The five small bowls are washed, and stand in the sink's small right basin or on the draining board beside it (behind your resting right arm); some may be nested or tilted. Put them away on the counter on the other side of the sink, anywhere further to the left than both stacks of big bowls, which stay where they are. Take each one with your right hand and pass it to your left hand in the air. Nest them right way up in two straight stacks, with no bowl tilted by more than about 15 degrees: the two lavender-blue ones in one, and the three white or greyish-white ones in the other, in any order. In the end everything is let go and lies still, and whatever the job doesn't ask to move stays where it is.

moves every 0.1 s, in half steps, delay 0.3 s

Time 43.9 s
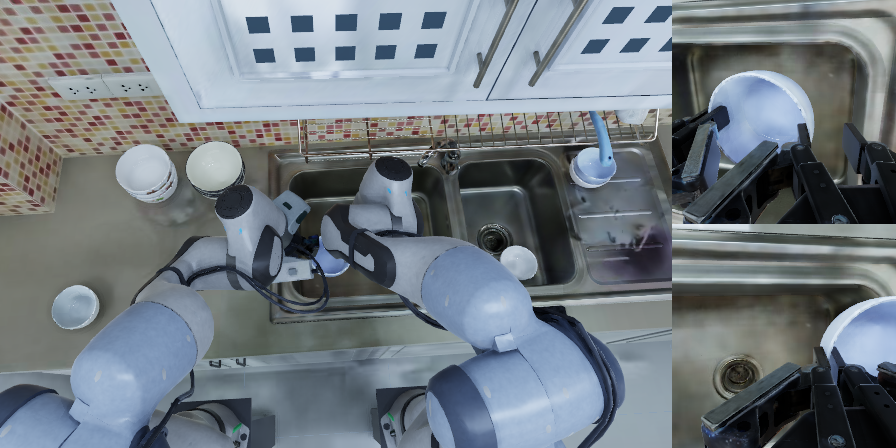C570 R502773328480596481402479493007e547641249 L475765326526597500404526493032e425640231

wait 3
R500498504 L504500504502504502500
R500496504 L505500508504504504500
R500496504 L509506515505508508500
R500496504 L512512523509510513500
R500498502 L516526525509508511500
L520540528505502508500
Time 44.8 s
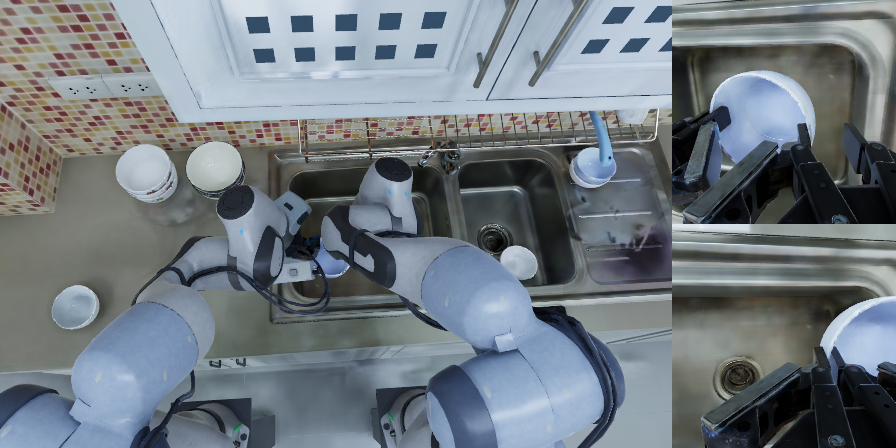C570 R502774328481596481402479493007e547641249 L475766326525597500403525495032e425640231

L520550524503500506500
L516556523
L514550523
L512542521
L510532521500496502469
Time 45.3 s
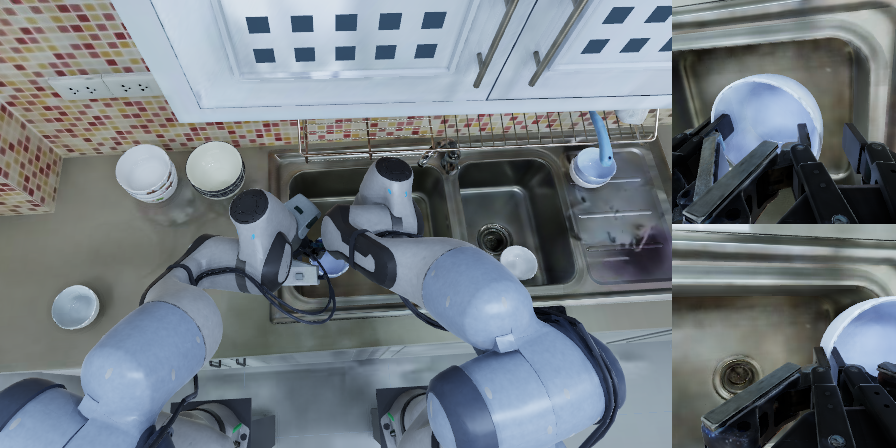C570 R502773328480596481403479493007e547641249 L477768326521598502402521501032e426640233

L510524521500496502469
L510518519500496502469
L504520518500496502486
L502520518500498502488
L502520518500500502488
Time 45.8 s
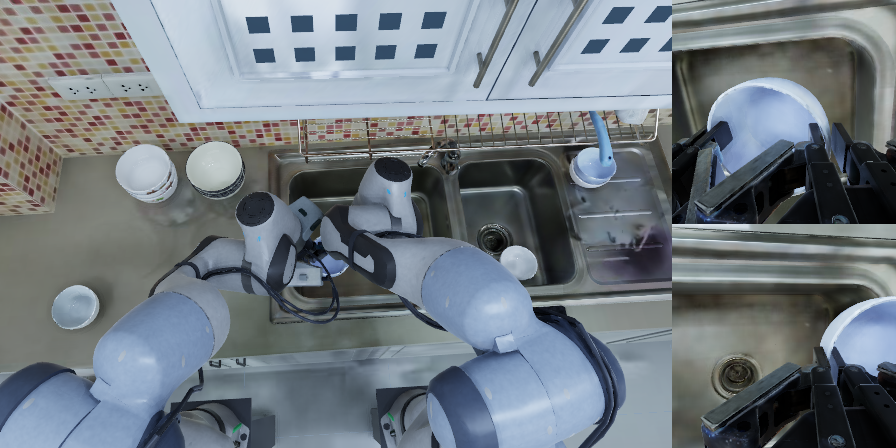C570 R501773328480596482403479492007e547641249 L479771327521598502402521501013e427640236

L502520518500500502488
L501518516
L501514512
L497510506
R496498498 L496506504
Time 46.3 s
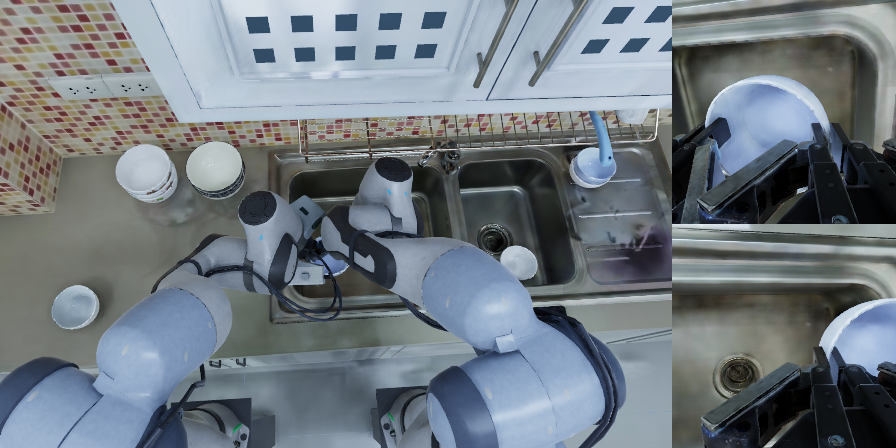C570 R502773328481596482402479493007e547641249 L479772328520598502402520499010e428641238

R494498497498498502524 L496506504
R494498497498498502524 L496506504
R494498497498498502524 L496506504
R496498502500500502513 L498502502502500500493
R496498504 L500494500502500500493
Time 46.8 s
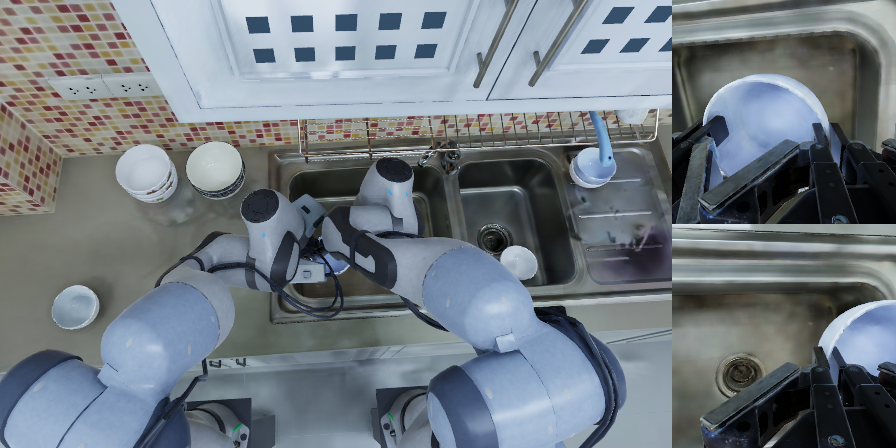C570 R503774328481597482402479493013e547641249 L480773329520598502402520500008e428641240

R496500504 L502488498502500500493
R496500504 L502488498
R496500504 L502488496
R496500504 L502490496
R496500504 L501492494
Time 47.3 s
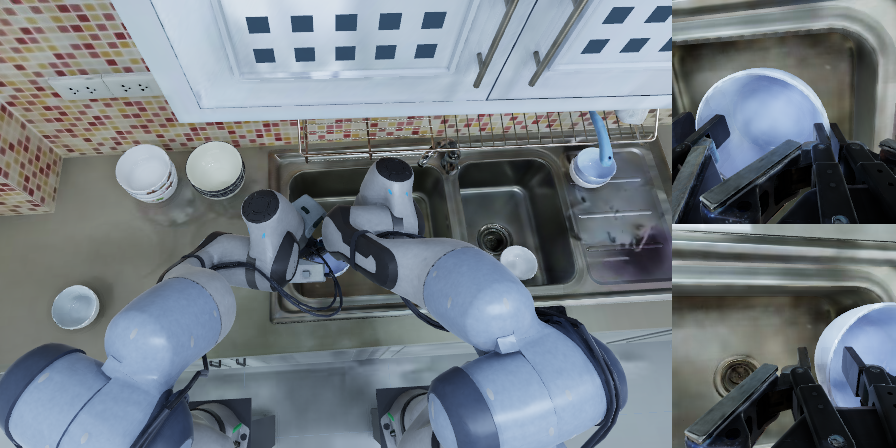C570 R502773328481596481403479492031e547641249 L479775329519598502402519500007e429641241

L499492494
R502484504 L499500494
R505464506 L497508492
R515440511 L497518490
R525420514 L497526490
